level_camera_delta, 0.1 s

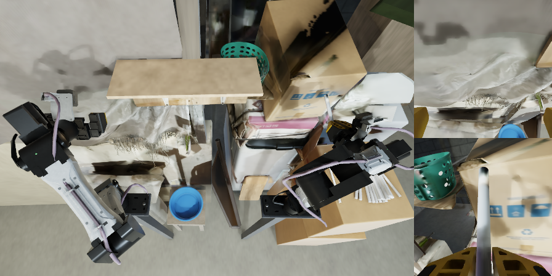R 424 687 408, -35 16 92, 93 18 32, 11. L -369 584 375, 0 57 82, 100 -1 1, 94. Camera 1461, 0 89 46, 100 1 0

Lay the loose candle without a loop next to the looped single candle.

R554561486488515489493 L500500500500500500500
